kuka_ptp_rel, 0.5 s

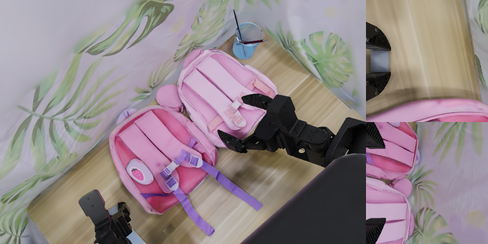R joints 58 -13 -2 -144 -9 24 0, 273 -213 225, 82 15 -55, 16 -99 -2, 105. L joints 4 32 -27 -104 48 53 27, 333 187 16, 39 -11 -91, -24 -97 1, 35. Camera 177 48 987, 21 -20 -96, -70 -71 0

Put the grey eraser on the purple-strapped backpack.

L: PTP_REL {A1 -5.55, A2 -6.43, A3 4.34, A4 -8.59, A5 10.25, A6 16.94, A7 13.38}
L: GRIP(0.0)
